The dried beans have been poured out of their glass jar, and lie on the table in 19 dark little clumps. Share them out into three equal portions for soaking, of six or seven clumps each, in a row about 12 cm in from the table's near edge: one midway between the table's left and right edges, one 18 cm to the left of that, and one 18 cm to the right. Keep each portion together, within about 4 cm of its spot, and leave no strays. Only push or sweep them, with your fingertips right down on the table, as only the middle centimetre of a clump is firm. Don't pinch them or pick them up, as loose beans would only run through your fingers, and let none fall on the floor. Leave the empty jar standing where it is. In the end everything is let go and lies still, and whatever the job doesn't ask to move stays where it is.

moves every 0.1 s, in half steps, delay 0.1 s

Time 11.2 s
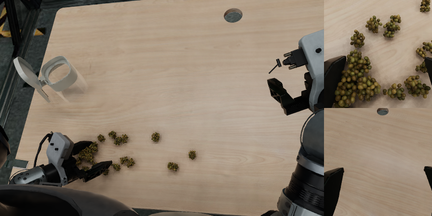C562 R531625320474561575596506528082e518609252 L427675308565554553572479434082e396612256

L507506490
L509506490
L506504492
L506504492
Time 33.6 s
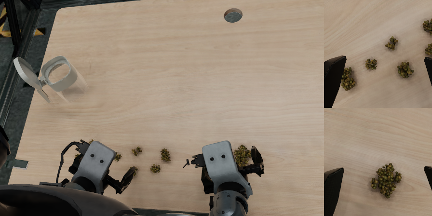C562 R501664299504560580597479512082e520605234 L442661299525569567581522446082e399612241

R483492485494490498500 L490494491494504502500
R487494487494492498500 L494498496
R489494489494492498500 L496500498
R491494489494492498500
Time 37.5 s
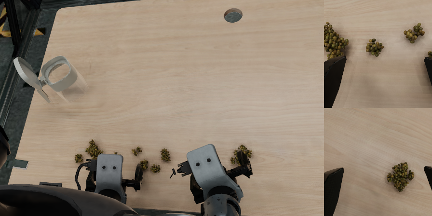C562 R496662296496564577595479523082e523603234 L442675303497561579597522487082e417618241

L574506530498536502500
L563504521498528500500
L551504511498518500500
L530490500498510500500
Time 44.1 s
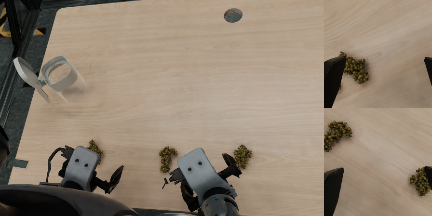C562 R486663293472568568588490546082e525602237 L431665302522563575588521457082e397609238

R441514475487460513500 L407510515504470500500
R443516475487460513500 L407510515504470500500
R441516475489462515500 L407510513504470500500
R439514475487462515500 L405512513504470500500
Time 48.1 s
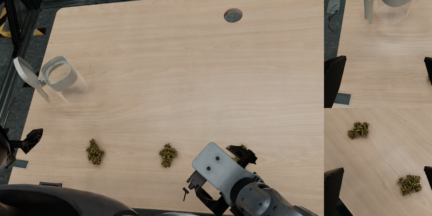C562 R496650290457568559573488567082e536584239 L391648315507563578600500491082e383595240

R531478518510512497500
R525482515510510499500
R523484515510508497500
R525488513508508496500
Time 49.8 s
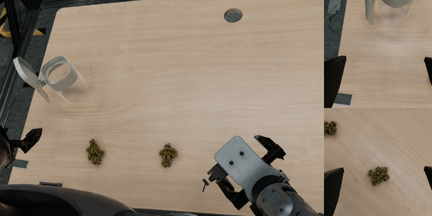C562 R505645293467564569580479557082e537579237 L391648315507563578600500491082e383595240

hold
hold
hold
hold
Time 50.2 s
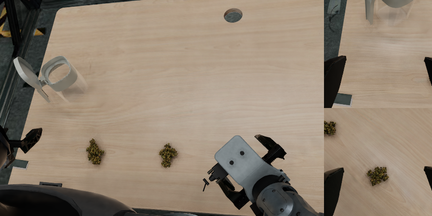C562 R506645293468564569579479557082e537578237 L391648315507563578600500491082e383595240

hold
hold
hold
hold
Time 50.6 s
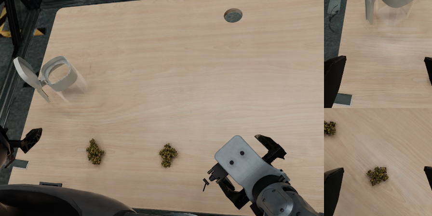C562 R506645293468564569579479557082e537578237 L391648315507563578600500491082e383595240

hold
hold
hold
hold
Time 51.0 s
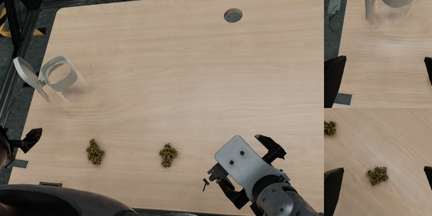C562 R506645293468564569580479557082e537578237 L391648315507563578600500491082e383595240

done
